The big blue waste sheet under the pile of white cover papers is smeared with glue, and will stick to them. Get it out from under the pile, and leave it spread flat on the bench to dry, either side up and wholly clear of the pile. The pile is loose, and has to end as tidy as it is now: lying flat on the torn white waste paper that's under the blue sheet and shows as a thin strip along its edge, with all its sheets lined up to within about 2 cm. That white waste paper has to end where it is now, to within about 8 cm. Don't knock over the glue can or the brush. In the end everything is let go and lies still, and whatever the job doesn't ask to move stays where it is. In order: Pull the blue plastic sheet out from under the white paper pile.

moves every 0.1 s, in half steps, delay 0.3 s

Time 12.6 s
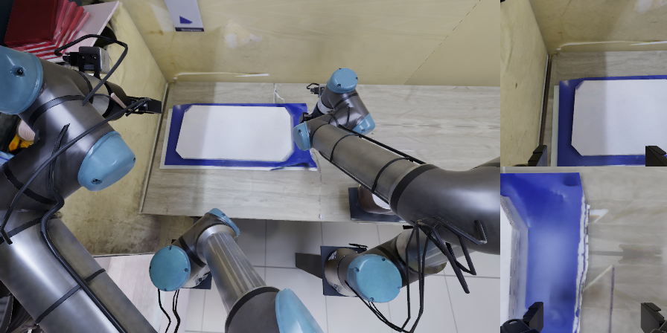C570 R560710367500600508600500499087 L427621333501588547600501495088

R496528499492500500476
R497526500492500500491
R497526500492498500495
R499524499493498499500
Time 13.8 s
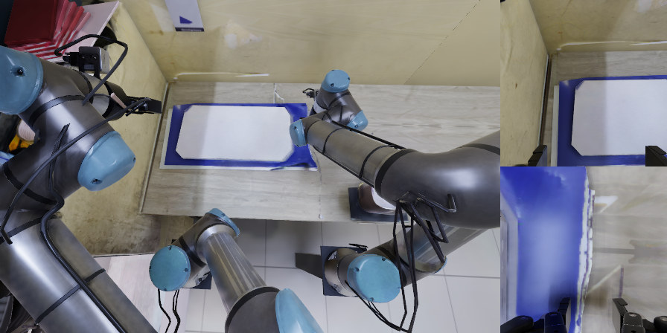C570 R559718367500600500600500500042 L427621333501588547600501495088

R500506500500500500460
R501504499500500500460
R500502497500500500460
hold
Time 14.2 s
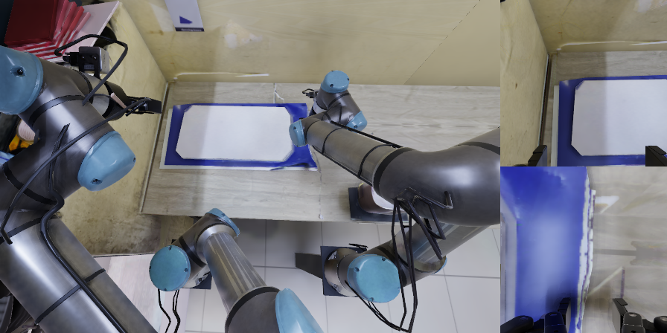C570 R559719367500600500600500500042 L427621333501588547600501495088

R500502497500502500465
R500500500500502500480
R500500500500500500491
R499498501500500500491
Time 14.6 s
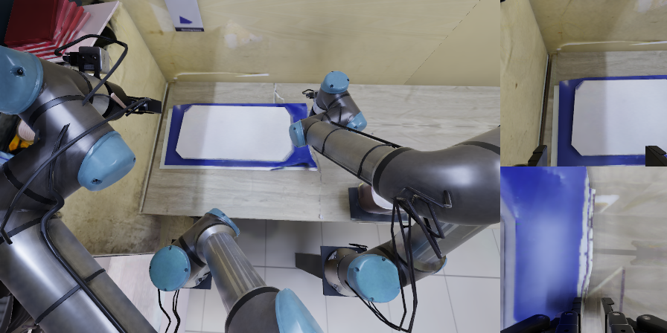C570 R559719367500600500600500500015 L427621333501588547600501495088

R499498501500500500491
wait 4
R501496501500500508491
R501492501500500517491
R503490500499500533491
R504488501501500545491
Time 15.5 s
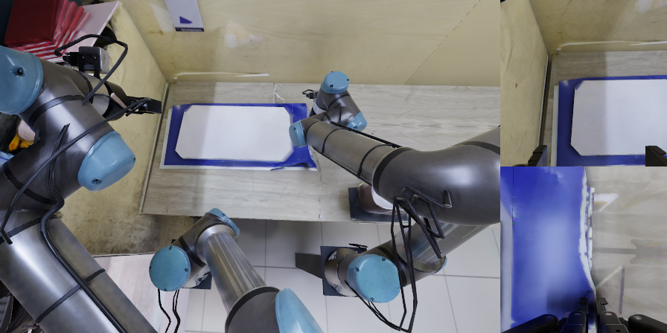C570 R559719367500600500600500500009 L427621333501588547600501495088

R506490500501500554491
R506492500500500558491
R506496500501500548491
R504496498500500550491
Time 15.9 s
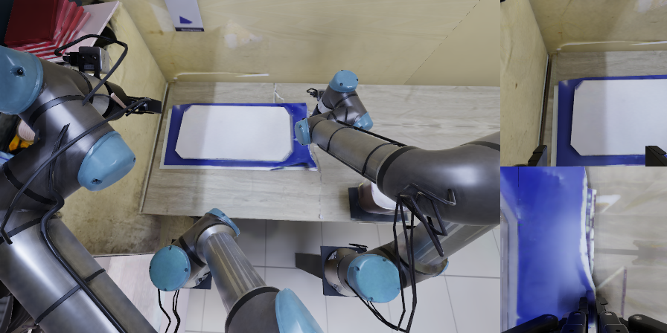C570 R559718367489599499599511500009 L427621333501588547600501495088

R504496498500500552491
R503498497500500541491
R503498497499500530491
R503500497500500517491
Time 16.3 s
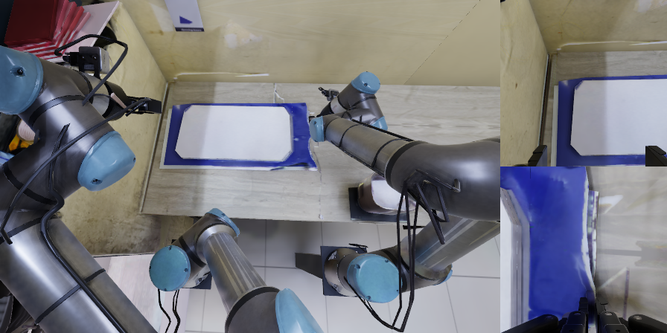C570 R559717367467595500595533500009 L427621333501588547600501495088

R503502497500500508491
R503502497
R503504497
R503504497
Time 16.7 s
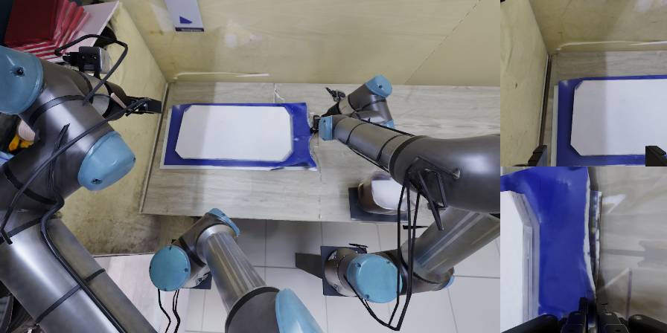C570 R559717367454589500589546500009 L427621333501588547600501495088

R503504497
hold
hold
hold
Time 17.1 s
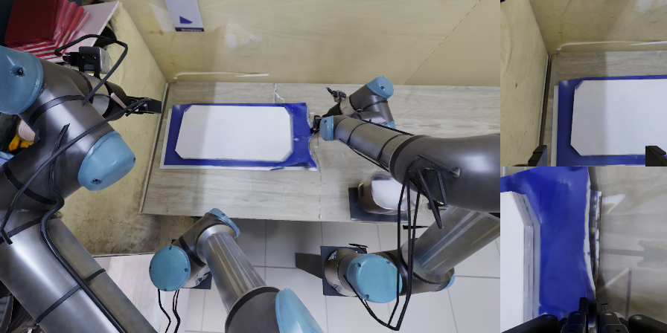C570 R559717367453588500588547500009 L427621333501588547600501495088

hold
hold
hold
hold
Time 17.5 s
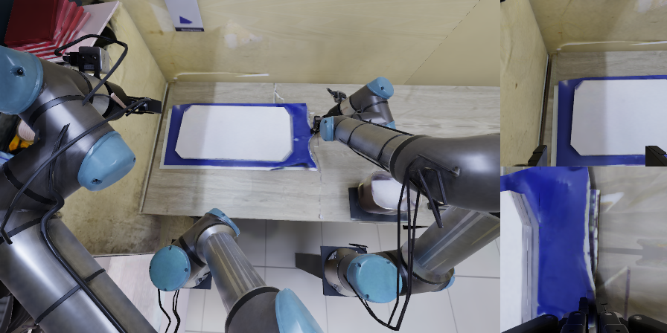C570 R559717367453588500588547500009 L427621333501588547600501495088

L502504507500504500500
L511512527496514502500
L527528559493532504500
L551550598489552506500
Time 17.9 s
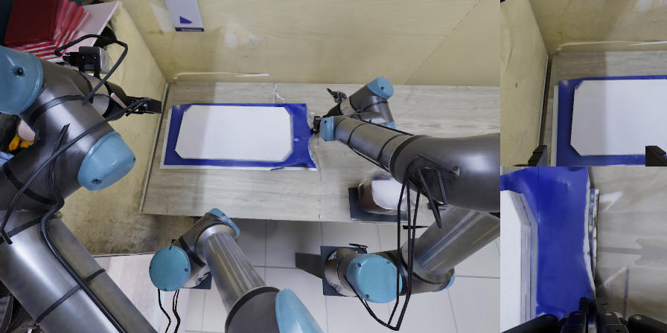C570 R559717366453588499588547500009 L427621333501588547600501495088

L586578636486574509500
L629612669483592512500
L614598639486576509500
L657628649485588513500
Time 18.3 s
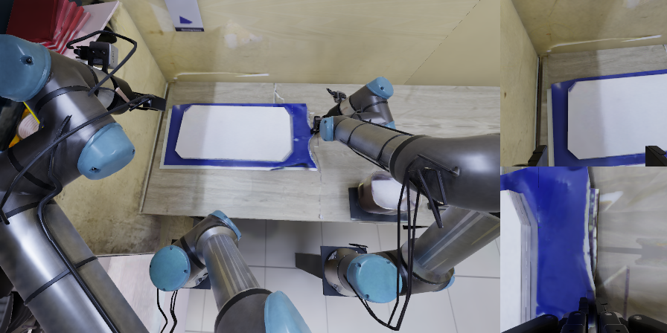C570 R559718366453588499588547500009 L429624339506590544599502483088

L706662649483598515500
L676636617488580513500
L726674613486594514500
L675632578490568510500
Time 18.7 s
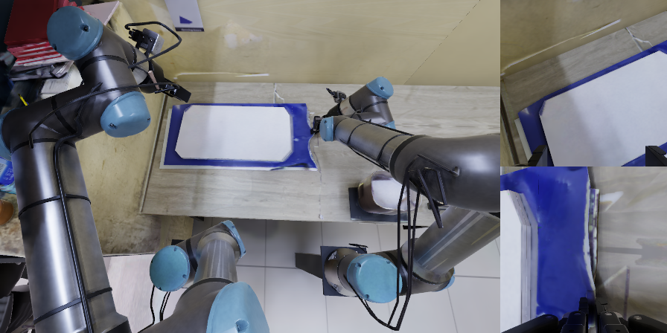C570 R559717366453588499588547500009 L444637357515593534587504450088

L727672569489582512500
L675632545492562509500
L729674532492576512500
L677634517495558509500
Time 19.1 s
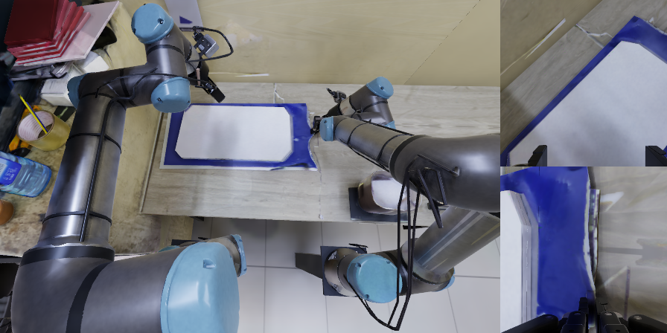C570 R559717366453588499588547500009 L467655371521595522563504423088

L721672500493570510500
L668632494495554509500
L699660474493564510500
L707672457493566510500
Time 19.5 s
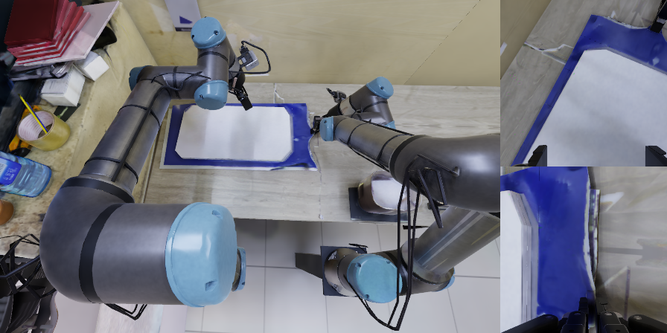C570 R559717367453588499588547500009 L491674376522597513539503408088

L665638460495552509500
L654632454496548507500
L616602459497538506500
L581572470499526504500
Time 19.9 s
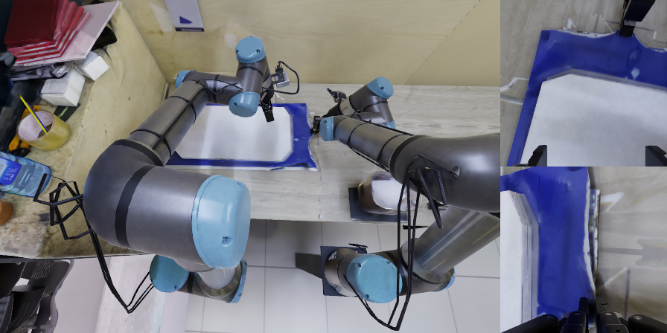C570 R559717367453588500588547500009 L515692373520598504514502401088

L550546479497516503500
L527524489499508501500
L513512495
L507506498
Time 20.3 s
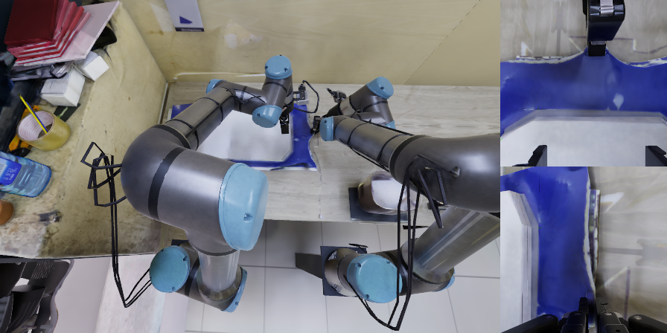C570 R559717367453588500588547500009 L530705369518598500497500400088

L503504500
hold
hold
hold
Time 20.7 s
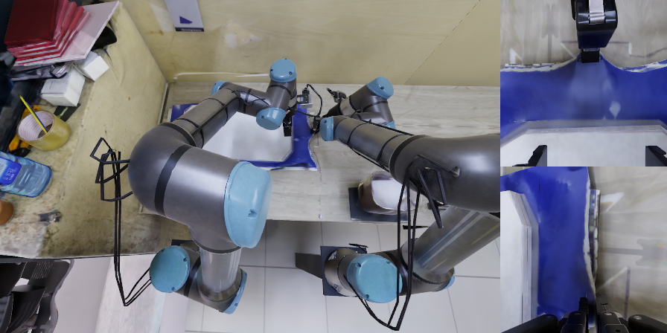C570 R559717367453588500588547500009 L532707367517598499494500400088

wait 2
L510506498
L520512499
L530518498500498500500
L534524496
L535528495500496500500
L534530496
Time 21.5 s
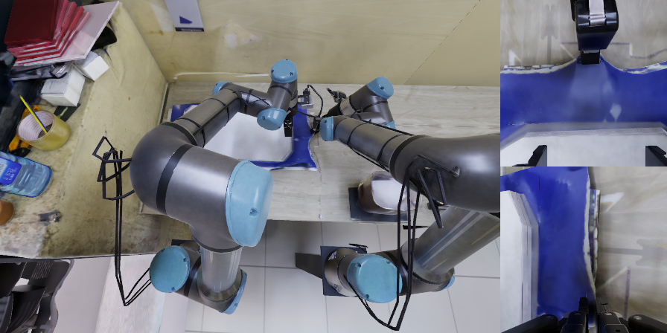C570 R559717367453588500588547500009 L533708367517598499494500400088

L528526496
L525526497500496500500
L521524498
L518524498
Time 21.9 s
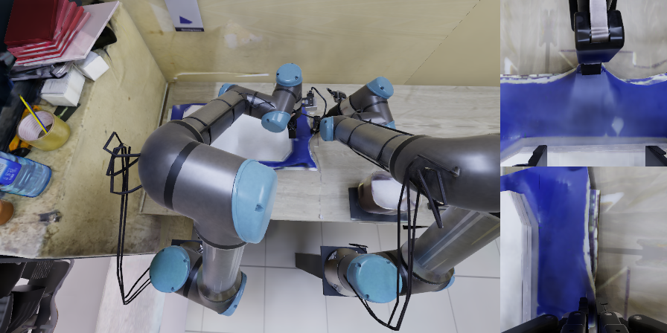C570 R559717367453588500588547500009 L537711367517598499495500400088

L516524498500496500500
L514524497
L511522497
L508522497
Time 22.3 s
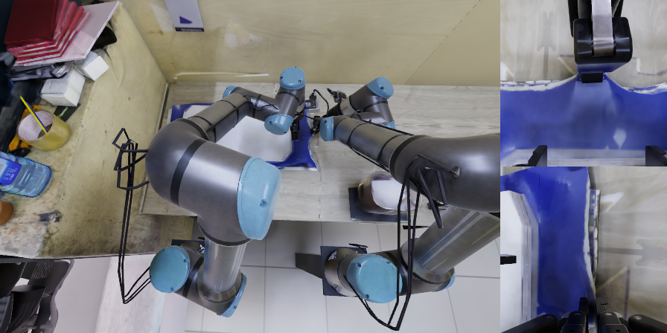C570 R559717367453588500588547500009 L540714367517598499497500400088

L506520497
L503520497
L503520497
L503518497
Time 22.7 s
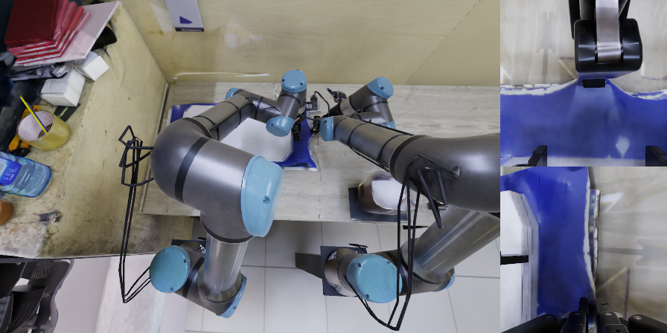C570 R559717367453588500588547500009 L541717367518598500498500400088

L503516497
L501514496
L501514496
L501512496
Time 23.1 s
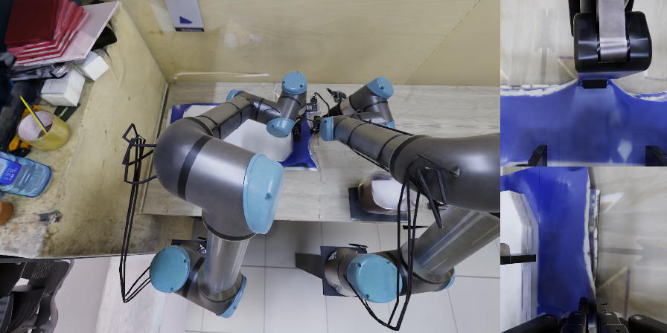C570 R559717367453588500588547500009 L542719367518598500498500400088

L500512497
L500510497
L500510497
L500510497
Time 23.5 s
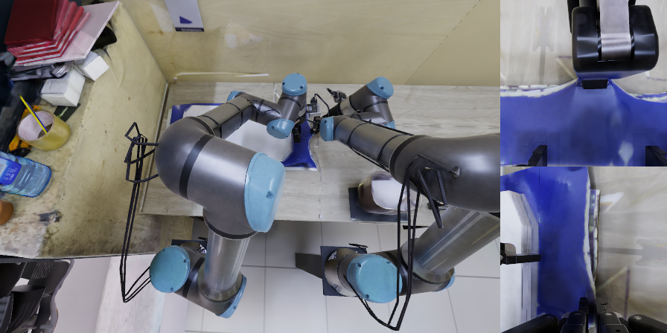C570 R559717367453588500588547500009 L542720367518598500498500400088

L500510497
L500512497
L498512496
L498512496
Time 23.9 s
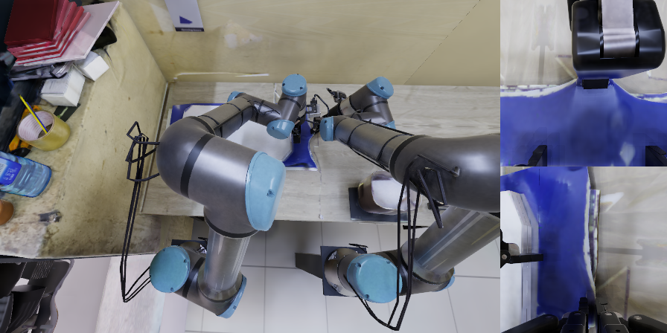C570 R559717367453588500588547500009 L542721367518598500498500400088

L498510496
L500508497
L500506497
L500506497
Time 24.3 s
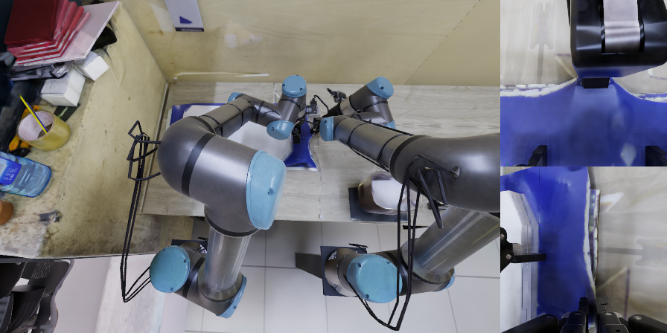C570 R559717367453588500588547500009 L542722367518598500498500400088

L500504497
L500504497
L500502497
hold
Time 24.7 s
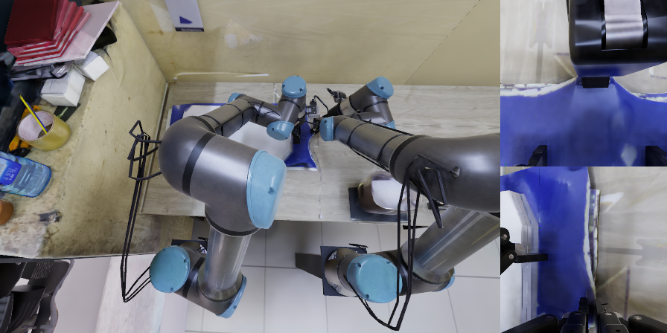C570 R559717367453588500588547500009 L542723367517598500498500400088

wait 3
R504500501
R510500501
R517500500
R523498499
R528500499
R534500499
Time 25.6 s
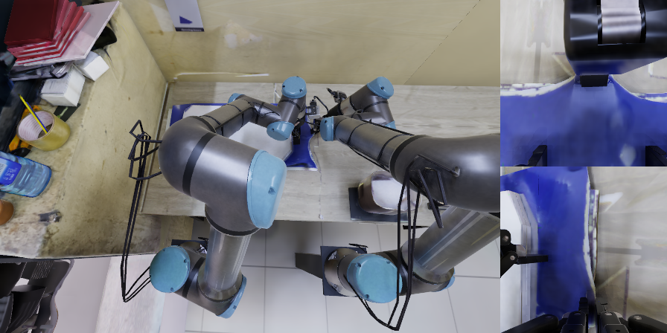C570 R560717367453588500588547500009 L542723366517598500498500400088

R538498500
R544498500
R550500500
R552500500
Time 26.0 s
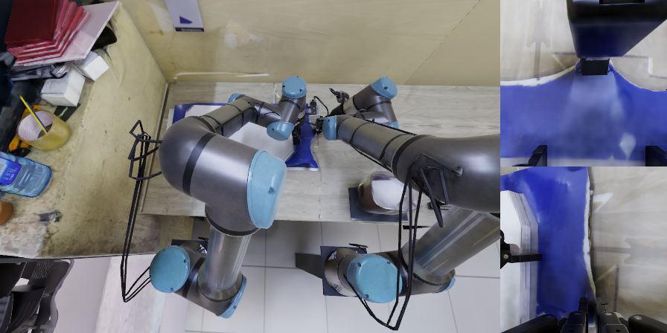C570 R562717366453588499588547500009 L542723366517598500498500400088

R554502499
R548502499
R551504499
R551504499
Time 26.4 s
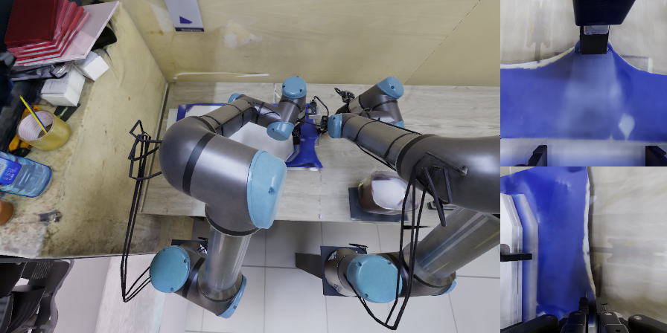C570 R567717366453588500588547500009 L542723366517598500498500400088

R551502499
R551502499
R552502500
R547502500
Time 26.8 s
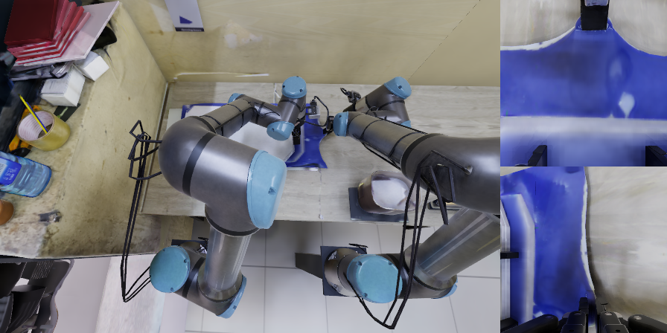C570 R573717366453588500588547500009 L542723366517598500498500400088

R547502500
R547500500
R550500500
R550500500
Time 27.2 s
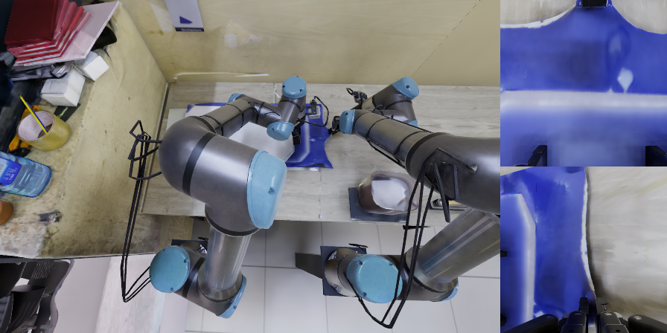C570 R579717366453588499588547500009 L542723366517598500498500400088

R552502500500500497491
R547502500
R547502500
R547502500500500494491
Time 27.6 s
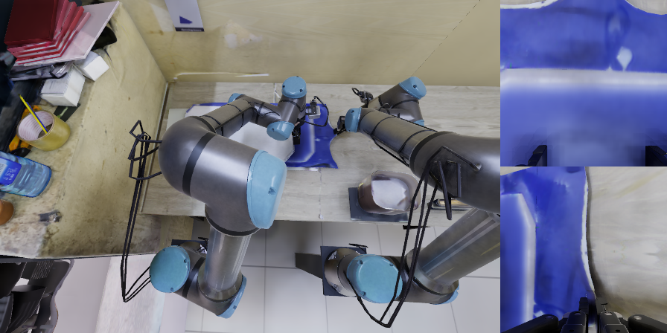C570 R584717366453588499588547500009 L542723366517598500498500400088

R550502500
R551502499500502494491
R552502500500502494491
R547502500
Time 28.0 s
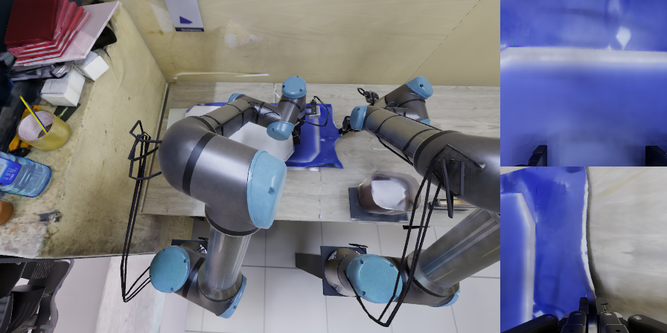C570 R590717366454589499589546500009 L542723366517598500498500400088

R547500500500500494491
R548500499501500493491
R551500499501500493491
R552502500500500492491
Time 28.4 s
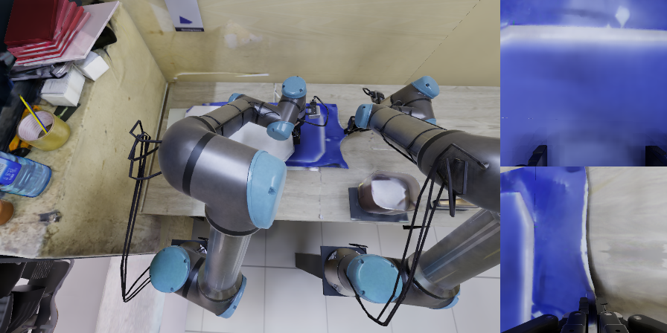C570 R595717365456590500590544500009 L542723366517598500498500400088

R552500500500500492491
R548502502500500492491
R548502499500500492491
R550502500500500492491
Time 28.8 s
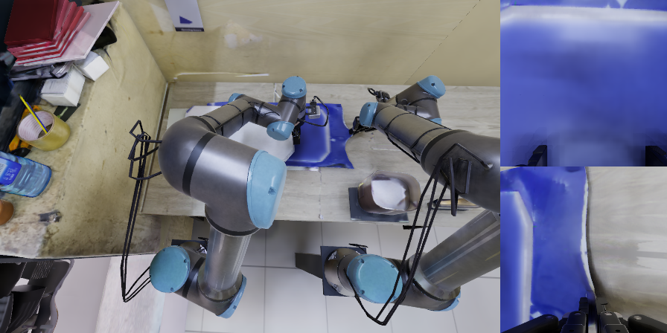C570 R601717365458591500591542500009 L542723366517598500498500400088

R551502499500500492491
R552502500500500492491
R552502500500500492491
R547502500500500492491
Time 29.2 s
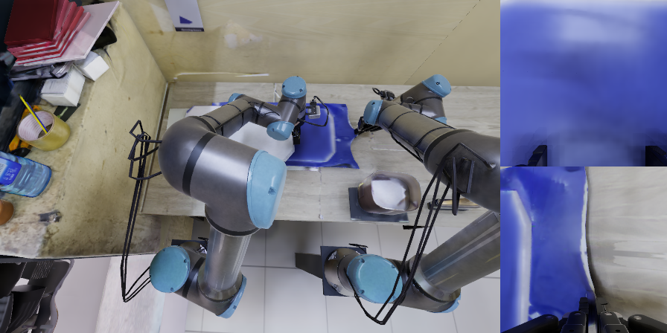C570 R606717365461592500592539500009 L542723366517598500498500400088

R548502499500500492491
R548502499501500490491
R551502499501500490491
R554502499500500489491
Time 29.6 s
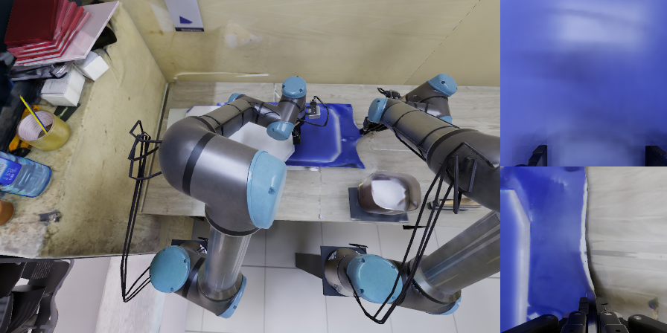C570 R612717365464593500593536500009 L542723366517598500498500400088

R555502500500500489491
R550502500498500490491
R551502499498500490491
R549502497500500489491
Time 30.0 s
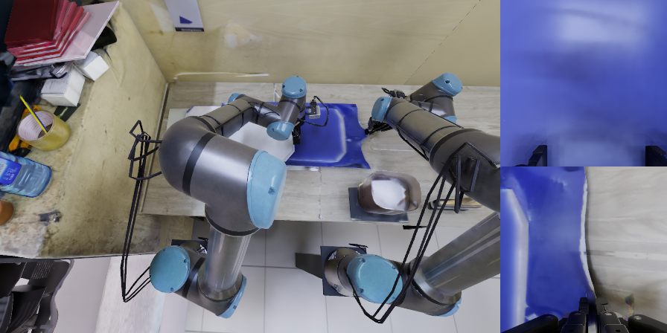C570 R617717365468595500595532500009 L542723366517598500498500400088

R551502499500500489491
R554502499500500489491
R554502499500500489491
R548502499501500490491
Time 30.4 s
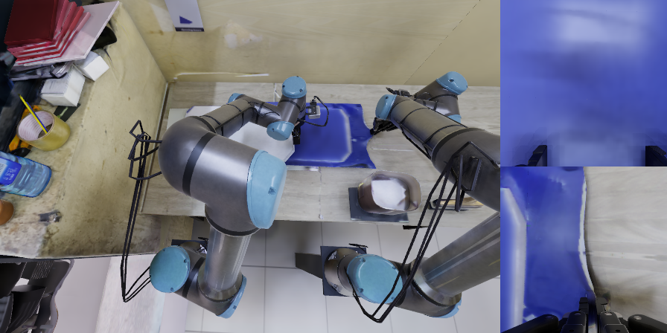C570 R623717365471596500596529500009 L542723366517598500498500400088

R548502499501500490491
R549502497501500490491
R552502497500500489491
R554502499500500489491
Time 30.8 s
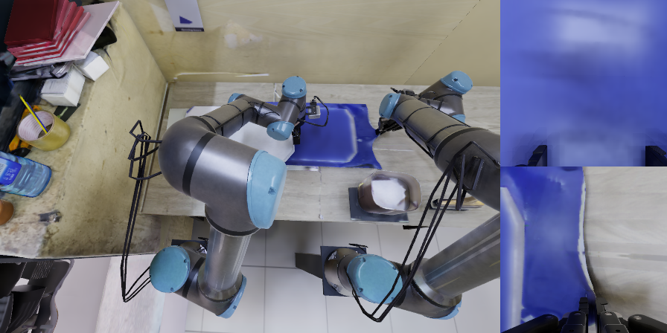C570 R628717365475597500597525500009 L542723366517598500498500400088

R555502500500500489491
R548502499498500490491
R548502499498500490491
R548502499498500490491
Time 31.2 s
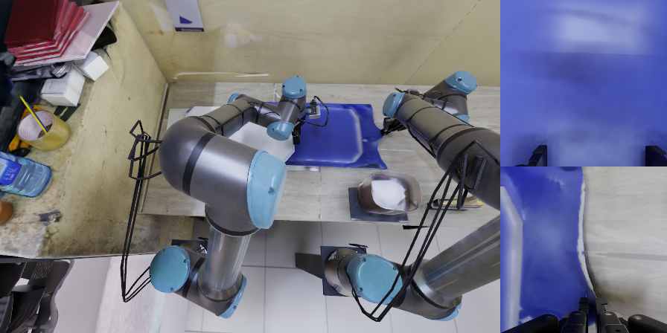C570 R634717364479598500598521500009 L542723366517598500498500400088

R551504499500500489491
R554504499500500489491
R554504499501500490491
R548502499500500492491
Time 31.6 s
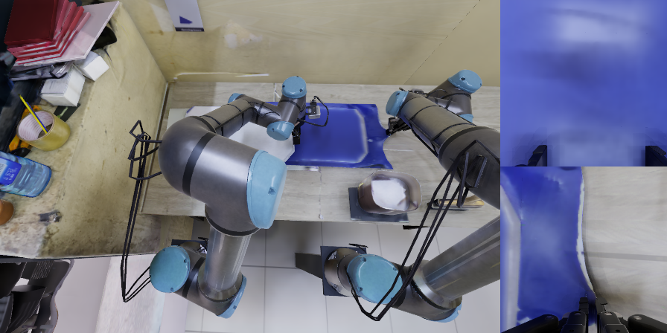C570 R640717364483599500599517500009 L542723366517598500498500400088

R548502499500500492491
R551502499500502492491
R551502499500502492491
R554502499500500492491
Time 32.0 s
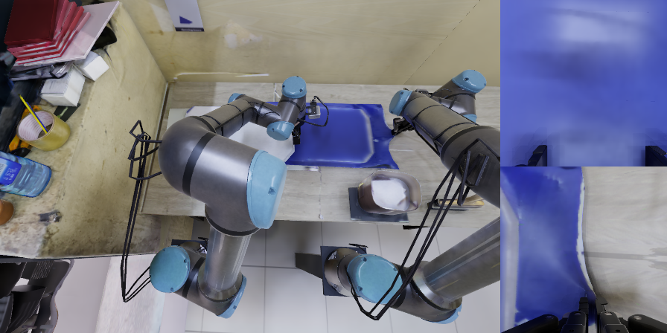C570 R645717364487599500599513500009 L542723366517598500498500400088

R554502499501500490491
R548500499500500492491
R548500499500500492491
R550500500500500492491
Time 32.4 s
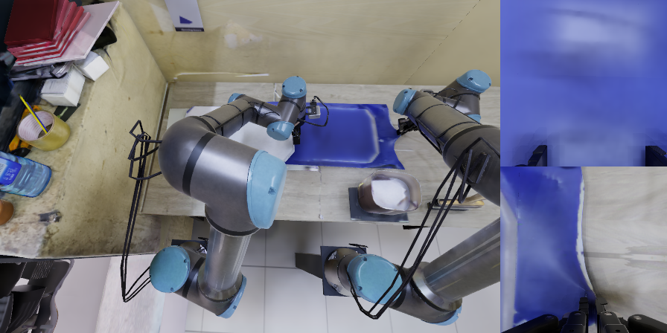C570 R651717364490600500600510500009 L542723366517598500498500400088

R551502499501500493491
R551502499501500493491
R552502500501500493491
R547502500500500494491
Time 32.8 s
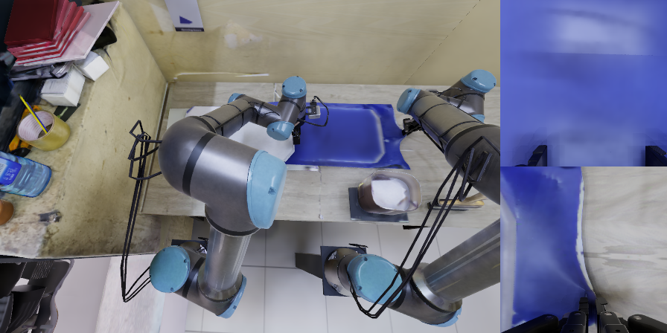C570 R656717364494600500600506500009 L542723366517598500498500400088

R547500500
R548500499500500494491
R551502499
R551502499
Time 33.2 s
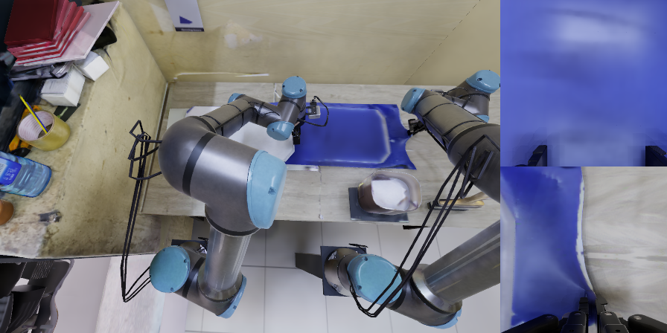C570 R662717363496600500600504500009 L542723366517598500498500400088

R554502499500500494491
R547502500
R547500500
R547500500
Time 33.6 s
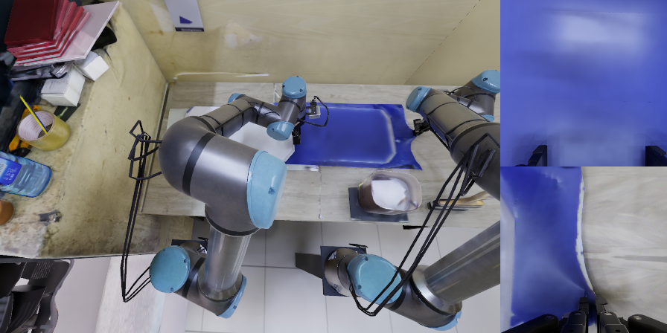C570 R668717363498600500600502500009 L542723366517598500498500400088

R548500499
R551502499
R551502499
R545502499
